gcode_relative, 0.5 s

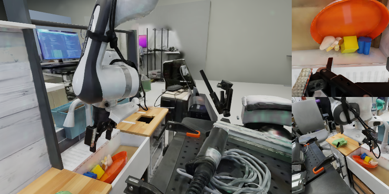R 599 -68 166, 15 4 -99, -6 100 3, 89. Camera 213 352 518, 41 -87 -29, -90 -43 0

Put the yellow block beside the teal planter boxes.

G91 G1 X-0.2 Y-0.3 Z0.8
